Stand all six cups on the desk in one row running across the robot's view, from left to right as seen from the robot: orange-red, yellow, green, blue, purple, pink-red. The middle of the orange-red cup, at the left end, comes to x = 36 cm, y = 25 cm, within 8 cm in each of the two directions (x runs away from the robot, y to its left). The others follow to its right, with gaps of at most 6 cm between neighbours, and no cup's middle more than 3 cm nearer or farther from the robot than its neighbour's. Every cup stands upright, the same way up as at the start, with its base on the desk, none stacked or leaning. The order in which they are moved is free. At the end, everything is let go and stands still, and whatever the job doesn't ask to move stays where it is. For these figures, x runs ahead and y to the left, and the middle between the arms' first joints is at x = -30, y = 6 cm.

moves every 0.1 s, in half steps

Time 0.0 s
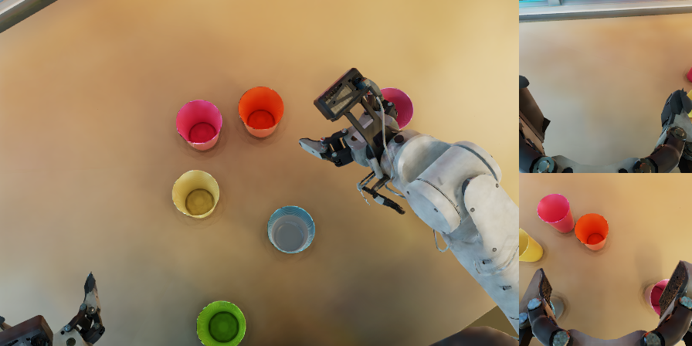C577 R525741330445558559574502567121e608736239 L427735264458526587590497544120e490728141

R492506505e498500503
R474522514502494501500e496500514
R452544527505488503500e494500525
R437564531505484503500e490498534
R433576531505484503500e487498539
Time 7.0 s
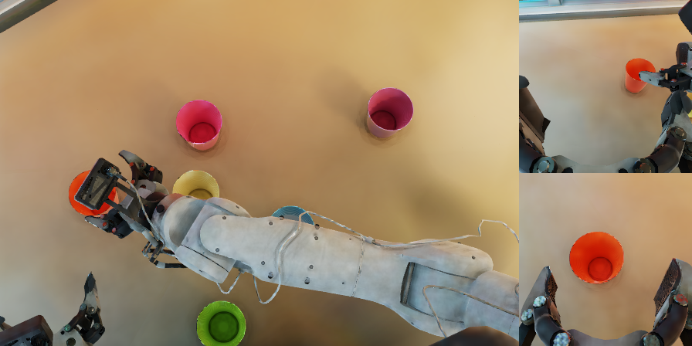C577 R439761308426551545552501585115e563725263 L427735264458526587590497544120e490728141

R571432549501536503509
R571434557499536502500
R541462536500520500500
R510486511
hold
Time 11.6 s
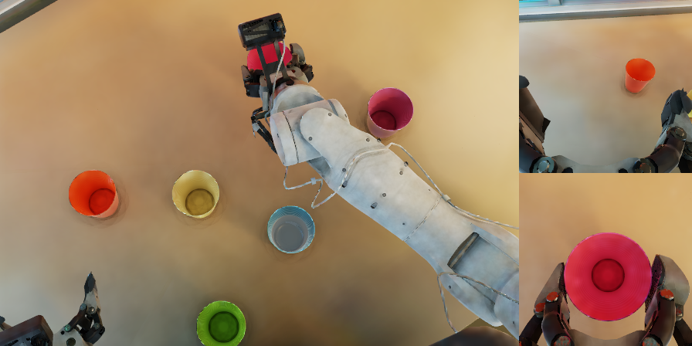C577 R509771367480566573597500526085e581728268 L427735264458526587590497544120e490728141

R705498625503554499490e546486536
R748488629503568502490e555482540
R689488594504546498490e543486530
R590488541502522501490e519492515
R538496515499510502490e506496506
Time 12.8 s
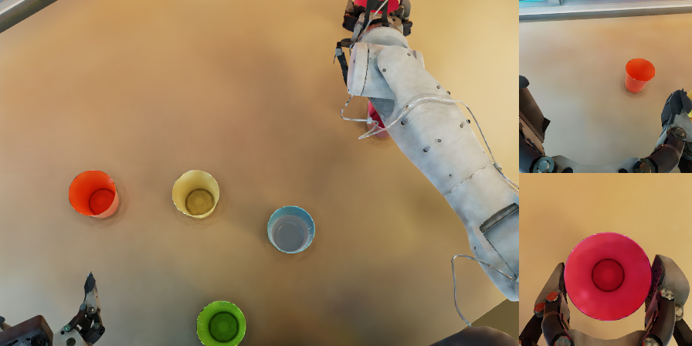C577 R553773390508564576599501488085e589725275 L427735264458526587590497544120e490728141

R511534502
R503524499
R500516500
R499508502500500500522
R500504500500500500522
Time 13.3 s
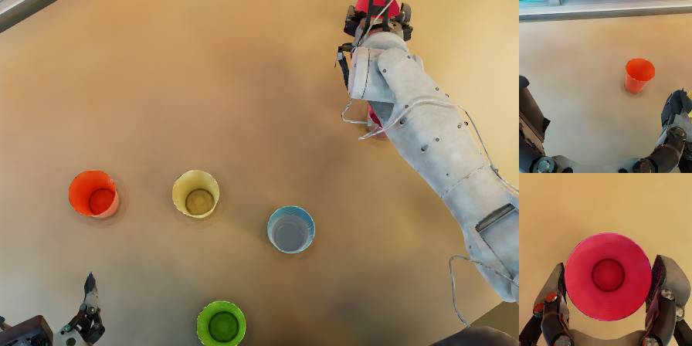C577 R554778391509564576599501487095e588726274 L427735264458526587590497544120e490728141

R498486492500500500519
R497470482e506512483
R496440465e520518472
R491424447
R479418432502482501515
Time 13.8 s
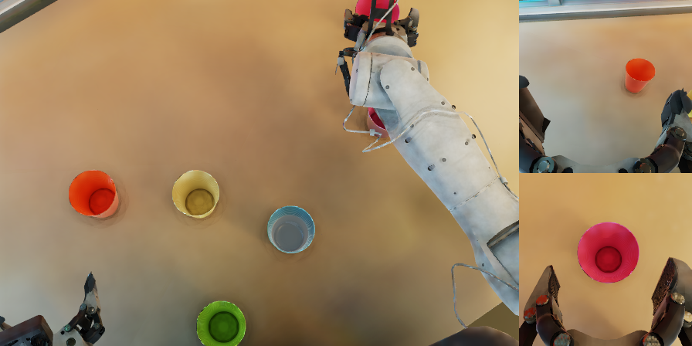C577 R552766382507565575599502489108e593729269 L427735264458526587590497544120e490728141

R468424423502466501515
R466432415501462498509e561514456
R464434411501462498500e552510459
R481462448502478501500
R497488486502494501500
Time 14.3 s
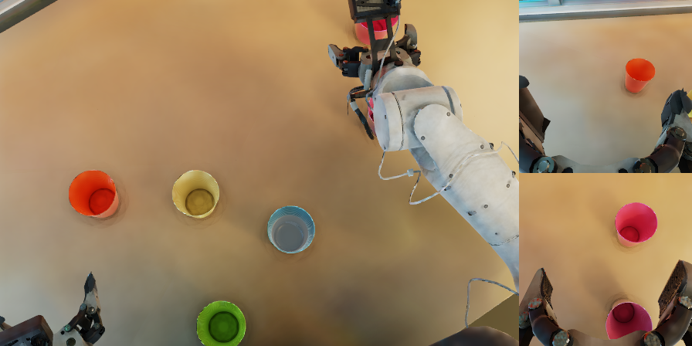C577 R544751365487565575599502516119e606731262 L427735264458526587590497544120e490728141

hold
hold
hold
R492504486502496497500e509502494
R464518444505484492500e524504477
R428540381509466486500e546504458
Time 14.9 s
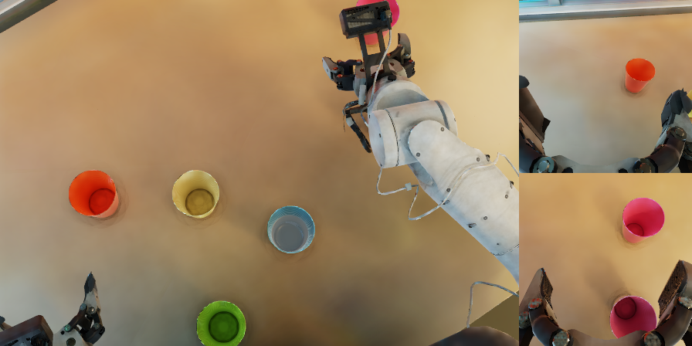C577 R539753357483563576597497523119e609731259 L427735264458526587590497544120e490728141

R404558319507452488500e562502443
R401566264502444494500e572494435
R413558234494444498500e573488433
R435540236488450504500e566482440
R459520277486462508500e553480453
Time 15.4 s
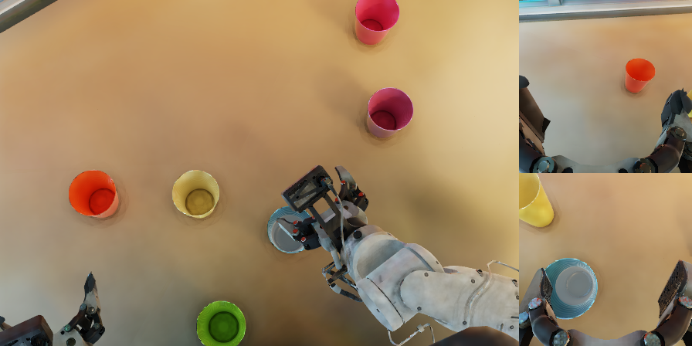C577 R518765299453563561578497563119e625729245 L427735264458526587590497544120e490728141

R482508356488476504500e535486470
R495502440493490503500e515492488
R499498487
hold
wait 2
R492520509
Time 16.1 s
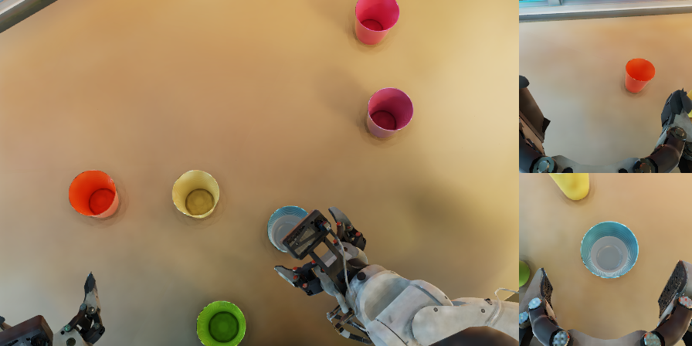C577 R516766287447565555573502568119e628728242 L427735264458526587590497544120e490728141

R484540518
R481550526
R480548528503500499500e471516486
R483540523503500499494e475514484
R489534517498502499494
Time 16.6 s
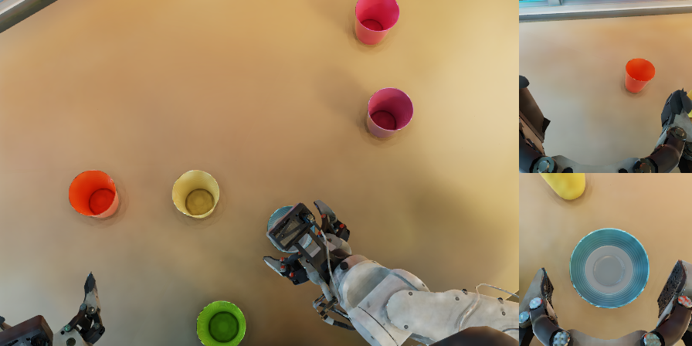C577 R512777292447564555573501569117e623731240 L427735264458526587590497544120e490728141

R493522512498500499460
R494512510500500500460
R495504504502500501460
R499500502500500500460
R499480502500500500460
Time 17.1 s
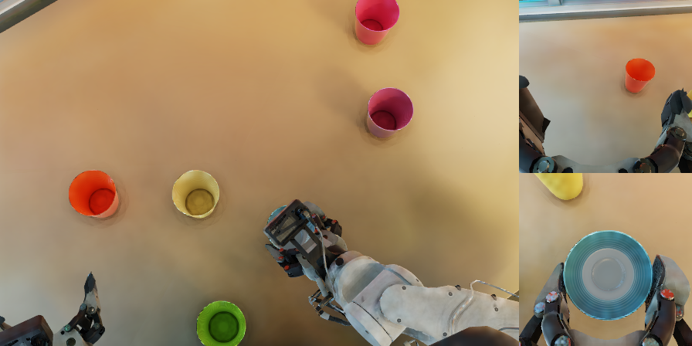C577 R511778293447565555573501569086e621731241 L427735264458526587590497544120e490728141

R500458504500500500460
R494422525
R492402542
R488398568
R487408580
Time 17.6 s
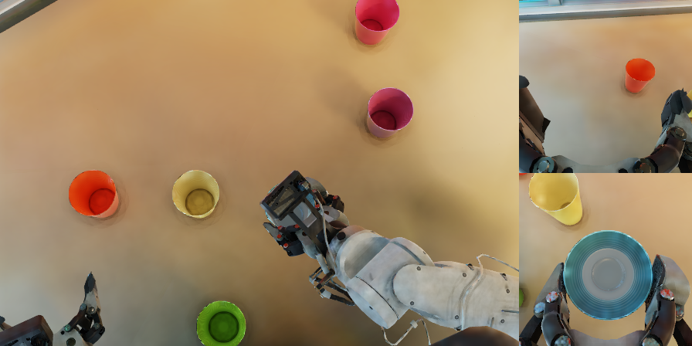C577 R510760301448566554572501569086e620731248 L427735264458526587590497544120e490728141

R492444554
R495474523
hold
hold
R496502526500504500490
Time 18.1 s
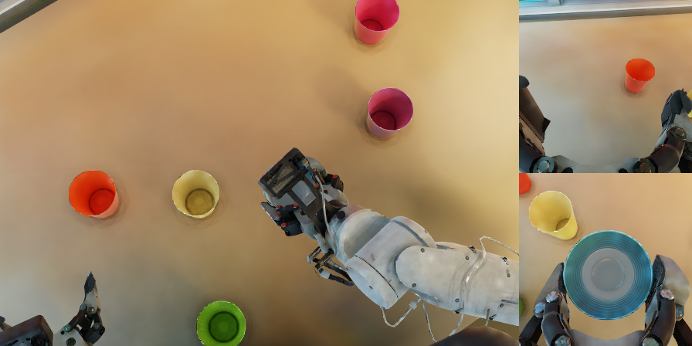C577 R509756306448565555573501568086e617731252 L427735264458526587590497544120e490728141

R493508548500510500490
R495510561502512501490
R493510560502512501490
R493512560500512500490
R491512558500512500490
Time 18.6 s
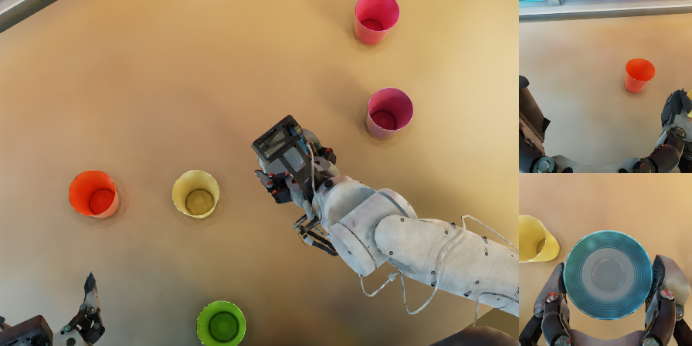C577 R507759320453565560579501561086e610732255 L427735264458526587590497544120e490728141

R492514561502512501490
R493514560502510501490
R494516558500510500490
R494516558500512500490
R492518557500512500490
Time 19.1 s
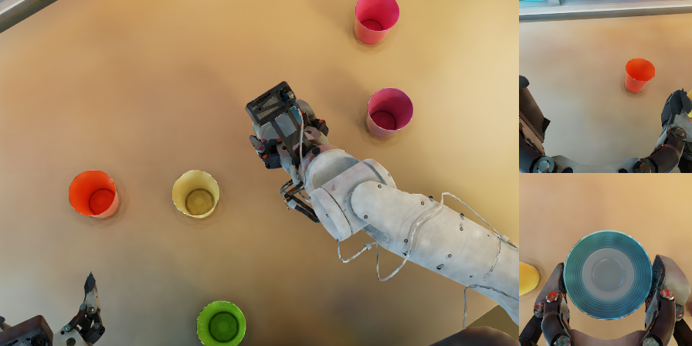C577 R506764335459565564585500553086e602733259 L427735264458526587590497544120e490728141

R492520557499512502490
R492522557499512502490
R494522555500512500490
R493524552502510501490
R493524552502510501490
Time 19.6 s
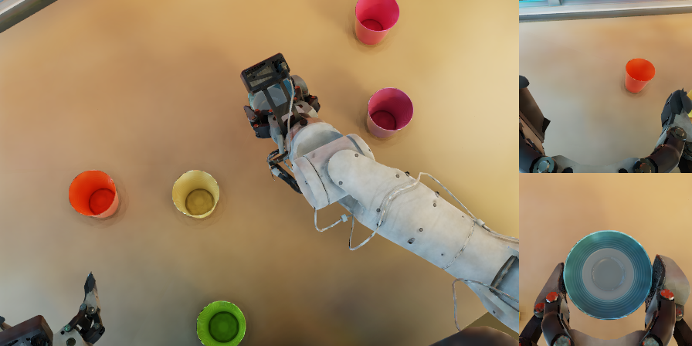C577 R505770348465564568589500545086e593732262 L427735264458526587590497544120e490728141

R494530551500512500490
R492530550500512500490
R495528535500506500490
R497524524
R497520512
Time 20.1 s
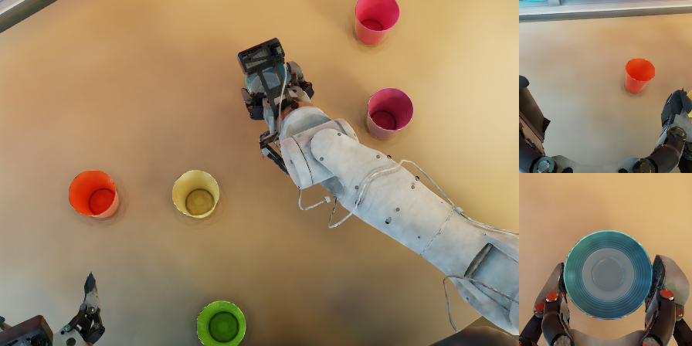C577 R504777357470564570592500540086e586731264 L427735264458526587590497544120e490728141

R498514506
R497506501499500502522
R499502502499500502522
R503488492500500500518
R506472483
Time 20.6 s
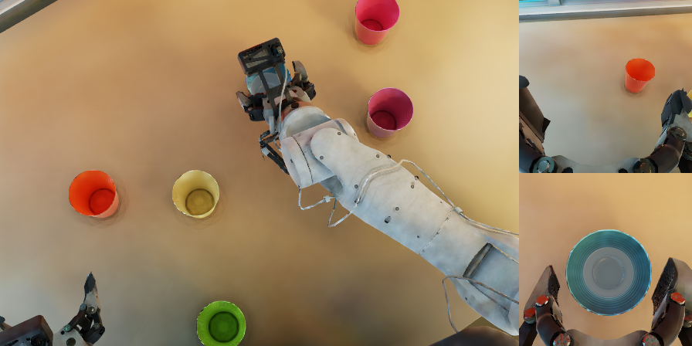C577 R504777357470565570592501539106e587731264 L427735264458526587590497544120e490728141

R511442467
R514422452
R486418437502484501515
R462426426500466500515
R449432423500462500509
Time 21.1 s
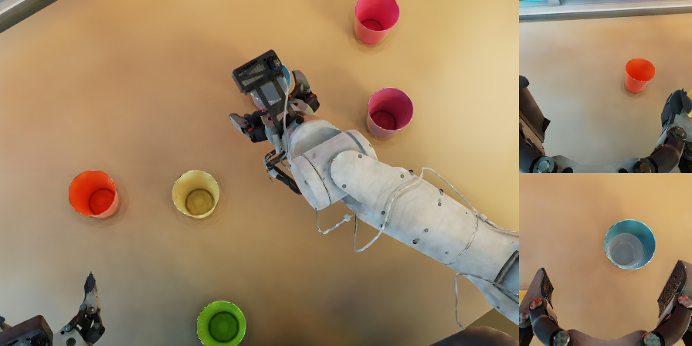C577 R501758342460565564585501553119e595731265 L427735264458526587590497544120e490728141

R444434427502464501500
R464462456502478501500
R490486489502494501500
hold
hold
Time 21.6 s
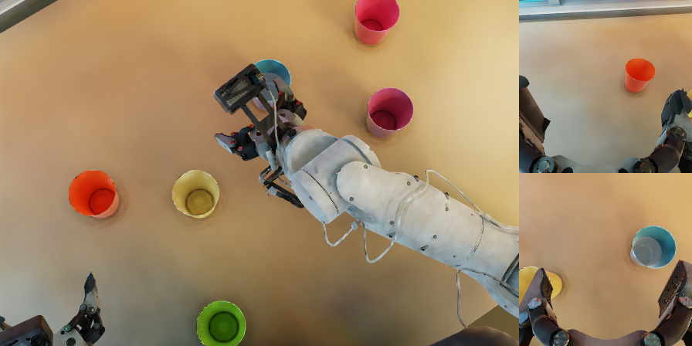C577 R495752335452564559578501563119e595731264 L427735264458526587590497544120e490728141

hold
R479524463499490497500e494510480
R431566381499472497500e478530429
R396590306497458501500e467540387
R415574321493464500500e474530399
R463534413494484501500e489512450
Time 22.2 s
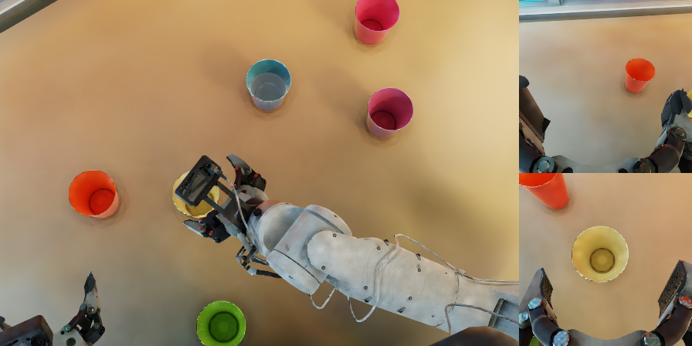C577 R478765304439565546560500580119e591736249 L427735264458526587590497544120e490728141

R492508483
hold
hold
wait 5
R491520506
R483540513
